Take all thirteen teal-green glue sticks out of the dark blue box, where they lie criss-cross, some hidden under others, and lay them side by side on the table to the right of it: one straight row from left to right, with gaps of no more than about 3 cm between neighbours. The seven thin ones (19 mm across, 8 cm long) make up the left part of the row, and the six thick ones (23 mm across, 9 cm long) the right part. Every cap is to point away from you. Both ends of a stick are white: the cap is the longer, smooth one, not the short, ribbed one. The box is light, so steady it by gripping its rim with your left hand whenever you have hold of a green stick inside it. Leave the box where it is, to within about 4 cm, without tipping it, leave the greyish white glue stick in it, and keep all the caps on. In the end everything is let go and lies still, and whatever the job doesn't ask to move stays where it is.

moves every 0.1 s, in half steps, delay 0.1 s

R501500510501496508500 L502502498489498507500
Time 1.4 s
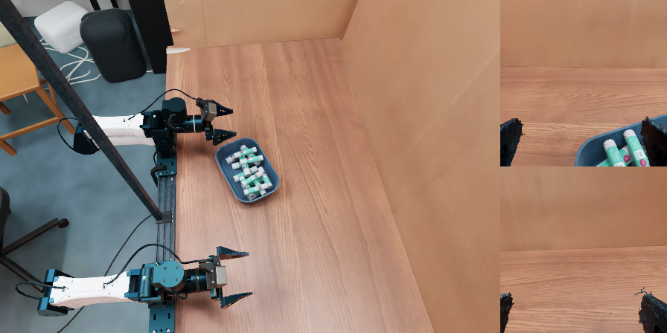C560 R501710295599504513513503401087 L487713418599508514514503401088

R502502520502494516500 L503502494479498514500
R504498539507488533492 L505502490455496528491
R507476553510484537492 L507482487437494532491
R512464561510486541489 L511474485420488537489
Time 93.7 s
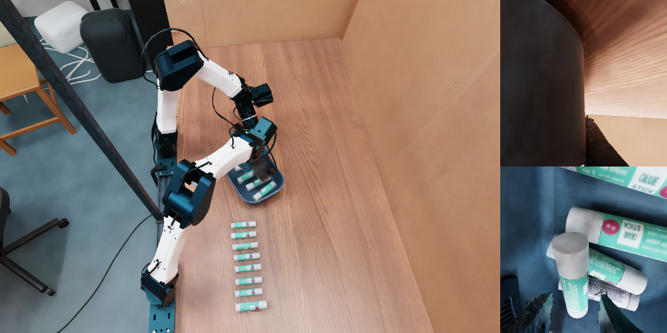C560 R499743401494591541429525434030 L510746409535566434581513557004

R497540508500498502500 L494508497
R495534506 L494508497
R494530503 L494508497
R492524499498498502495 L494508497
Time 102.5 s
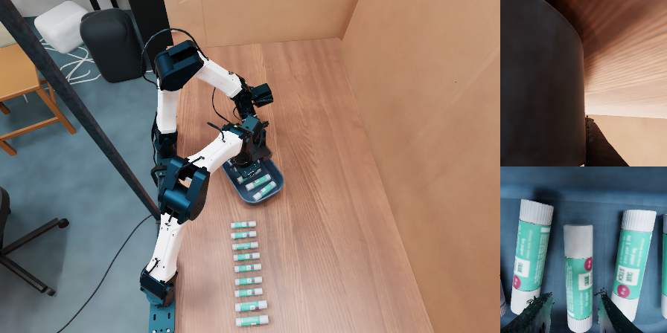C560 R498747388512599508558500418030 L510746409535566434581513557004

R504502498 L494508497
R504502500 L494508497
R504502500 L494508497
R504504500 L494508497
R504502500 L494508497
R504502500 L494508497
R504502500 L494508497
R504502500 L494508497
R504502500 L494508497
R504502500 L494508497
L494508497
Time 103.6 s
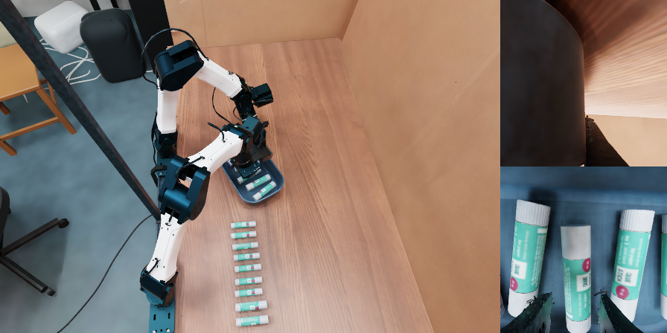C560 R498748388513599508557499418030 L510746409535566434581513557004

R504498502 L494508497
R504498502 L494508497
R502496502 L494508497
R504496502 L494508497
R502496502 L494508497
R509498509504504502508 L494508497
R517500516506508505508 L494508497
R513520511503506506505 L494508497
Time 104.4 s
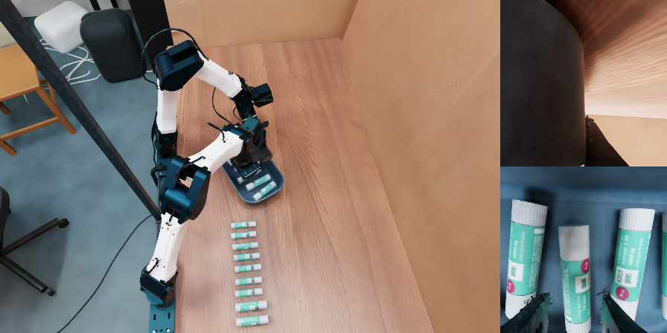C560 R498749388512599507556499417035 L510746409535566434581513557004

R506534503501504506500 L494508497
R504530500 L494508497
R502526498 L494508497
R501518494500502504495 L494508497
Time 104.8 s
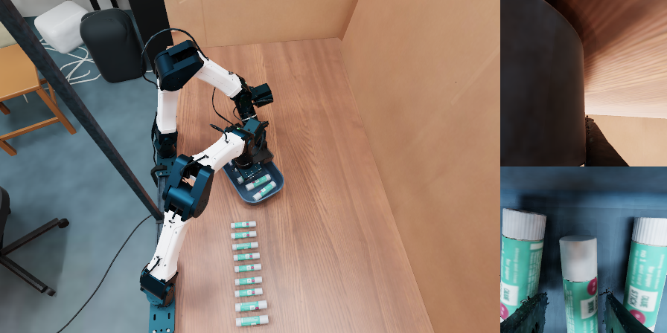C560 R499753390512599507555499417038 L510746409535566434581513557004

R501510494502502504495 L494508497
R501506494502502504490 L494508497
R502502496502502504490 L494508497
R502500496502502504490 L494508497
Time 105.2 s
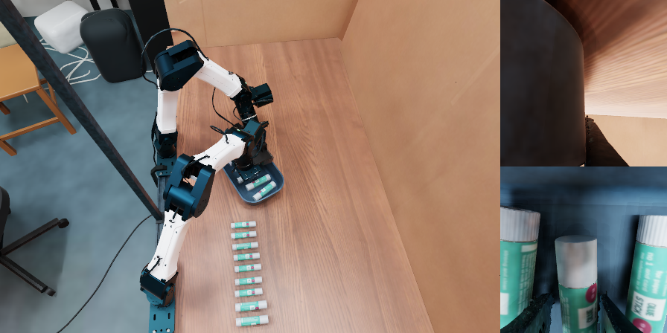C560 R498755389512599506555499417028 L510746409535566434581513557004

R502500496502502504490 L494508497
R502500498502502504490 L494508497
R502500496502502504495 L494508497
R502500498502502504495 L494508497
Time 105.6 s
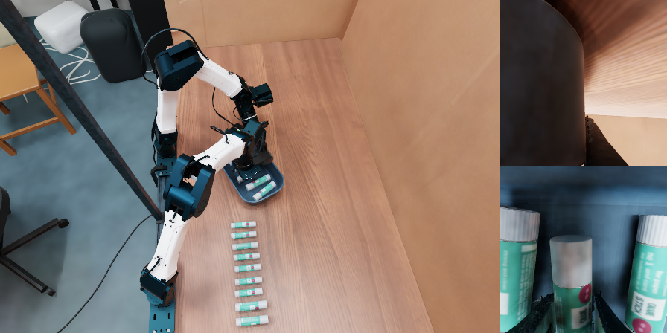C560 R498755389512599506555499417022 L510746409535566434581513557004

R508462505506502501495 L494508497
R511424513512502499505 L494508497
R513398515514502497500 L494508497
R514380519517502496500 L494508497
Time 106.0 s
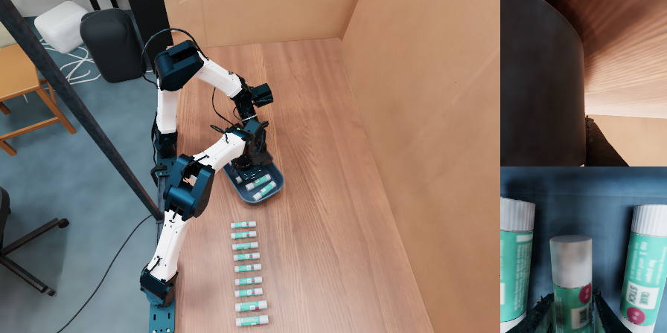C560 R498753388510599504555498417022 L510746409535566434581513557004

R512368477514504497500 L494508497
R510362437512506497500 L494508497
R514372391515512495500 L494508497
R516396357512514497500 L494508497
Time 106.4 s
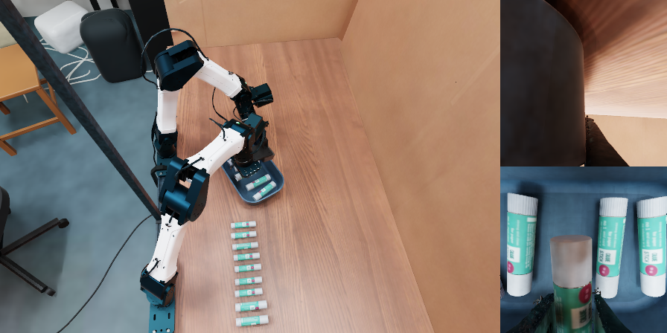C560 R498740382510599504553498415022 L510746409535566434581513557004

R514436337508514499500 L494508497
R514460337508514499500 L494508497
R508476334508512499500 L494508497
R506478336508510499500 L494508497
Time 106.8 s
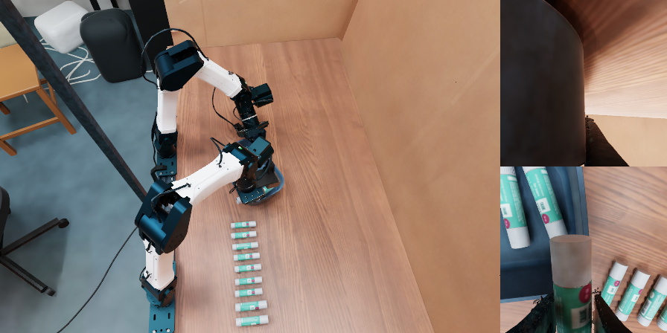C560 R500733354510599503542498409022 L510746409535566434581513557004

R506482336508510497500 L494508497
R507488340508508497500 L494508497
R505498340506508497500 L494508497
R505502340506506497500 L494508497
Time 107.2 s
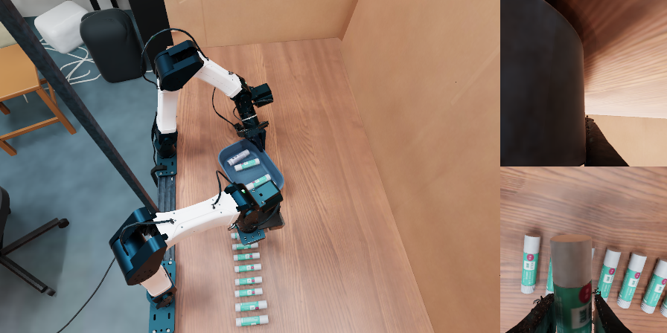C560 R502733324510599502530499405022 L510746409535566434581513557004

R505504342504504496500 L494508497
R505504342504500496500 L494508497
R505512344504498498500 L494508497
R503520344504498500500 L494508497
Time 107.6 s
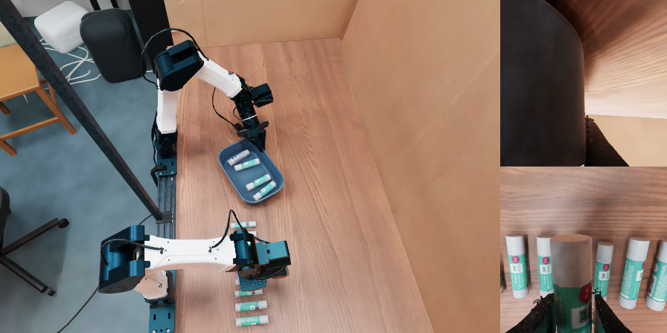C560 R503736295508600500517499402022 L510746409535566434581513557004

R511512342504498496500 L494508497
R519506339502498496500 L494508497
R513530383504494496500 L494508497
R511550423505490494500 L494508497
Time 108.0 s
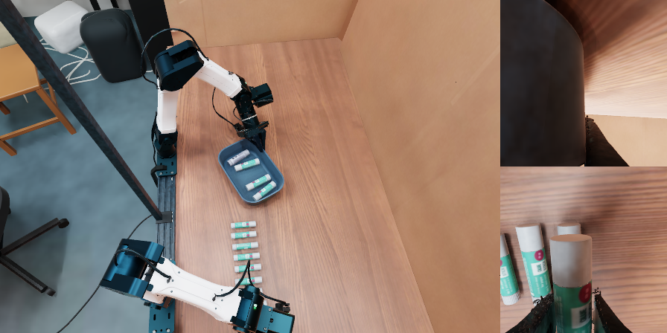C560 R503741267506600500507499400022 L510746409535566434581513557004

R502556474506488497500 L494508497
R493554507508490501500 L494508497
R492542517506494501500 L494508497
R494534516504494498500 L494508497
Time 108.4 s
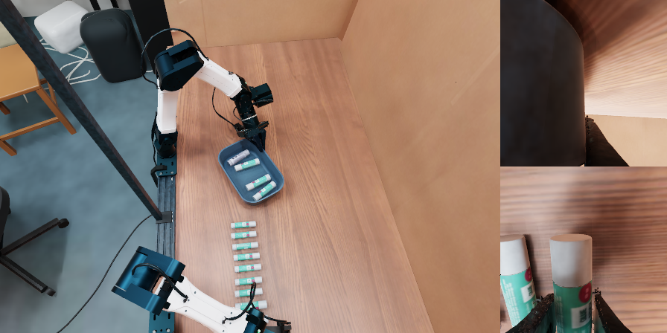C560 R504751260506600500510499400022 L510746409535566434581513557004

R495520514504496498500 L494508497
R497508512504496498500 L494508497
R501498510 L494508497
R501498508 L494508497
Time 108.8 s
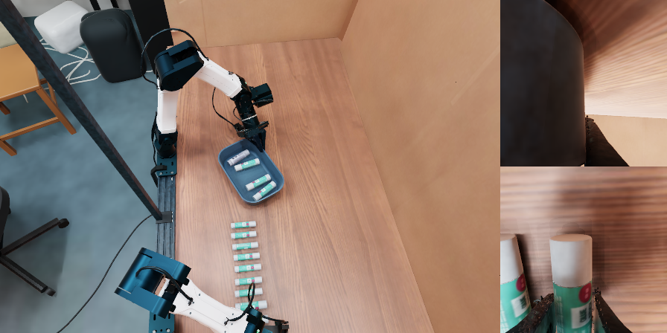C560 R503755261506600500510500401022 L510746409535566434581513557004

R501498508 L494508497
R501498508 L494508497
R501496508 L494508497
R501496508 L494508497
R503496508 L494508497
R501496508 L494508497
R501496508 L494508497
R501496508 L494508497
R503496508 L494508497
R503500508 L494508497
R503504506 L494508497
R501504506504498498514 L494508497
R501502508504498498508 L494508497
R501500508 L494508497
R501500508 L494508497
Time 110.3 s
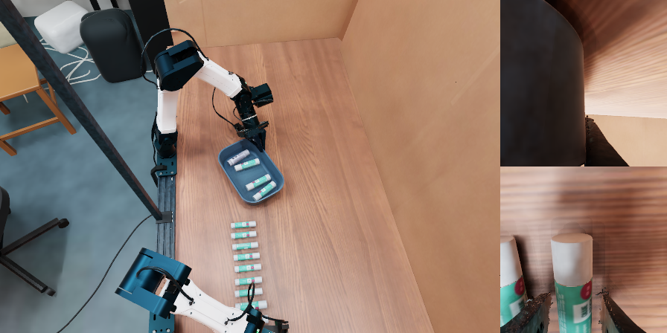C560 R503755261506600500510499401031 L510746409535566434581513557004

R501500508 L494508497
R501500508 L494508497
R501500508 L494508497
R514466505505494492500 L494508497
R526432504503494486500 L494508497
R528402505501496486500 L494508497
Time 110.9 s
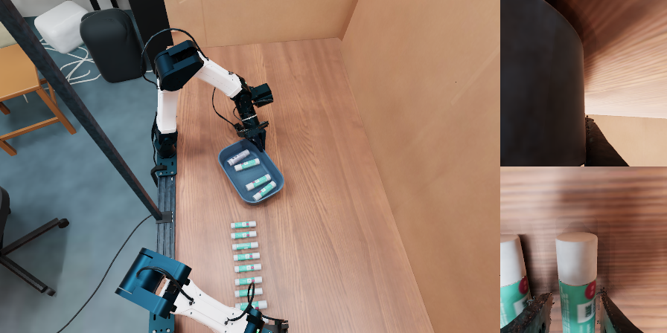C560 R502755262505600502511502401030 L510746409535566434581513557004

R534378501496498482500 L494508497
R523402554495492485500 L494508497
R510436609495484491500 L494508497
R516448648495482491500 L494508497
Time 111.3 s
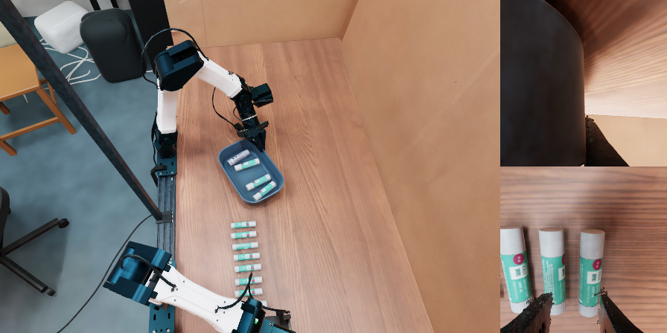C560 R504742268507600503518502402030 L510746409535566434581513557004

R521450655493486489500 L494508497
R518462652493490493500 L494508497
R520470653492492495500 L494508497
R525468653493492493500 L494508497
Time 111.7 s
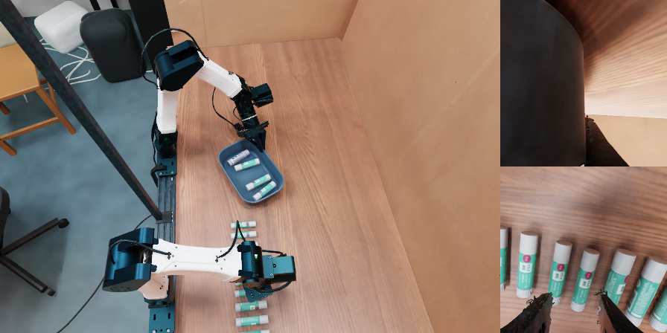C560 R506737297507600503536500407030 L510746409535566434581513557004

R523472655492492495500 L494508497
R523468655491492493500 L494508497
R525464657493492489500 L494508497
R527466657493492487500 L494508497
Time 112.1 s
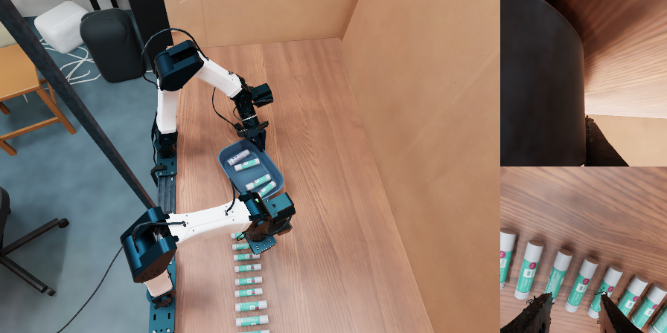C560 R507734326506600500550497413030 L510746409535566434581513557004

R525470657495490487500 L494508497
R527480657493488489500 L494508497
R525488655491486489500 L494508497
R526510643491486487500 L494508497
